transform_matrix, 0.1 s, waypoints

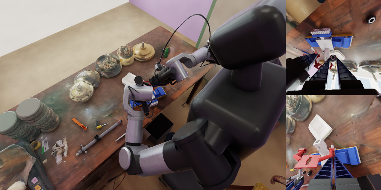R 401 -86 95, 50 3 -86, -51 -80 -33, 8. L 394 40 136, 29 -37 -88, 50 85 -18, 23. Camera 49 386 910, 37 -39 -85, -72 -69 0
right matrix: 0.699 -0.508 0.504 0.401 -0.603 -0.797 0.033 -0.086 0.385 -0.327 -0.863 0.095; gripper: 0.008
left matrix: -0.813 0.502 0.294 0.394 0.389 0.845 -0.366 0.040 -0.432 -0.183 -0.883 0.136; gripper: 0.023

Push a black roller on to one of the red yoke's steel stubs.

right matrix: 0.700 -0.506 0.504 0.401 -0.602 -0.798 0.035 -0.086 0.384 -0.328 -0.863 0.095; gripper: 0.000
left matrix: -0.812 0.504 0.294 0.403 0.391 0.844 -0.367 0.035 -0.433 -0.183 -0.882 0.135; gripper: 0.000
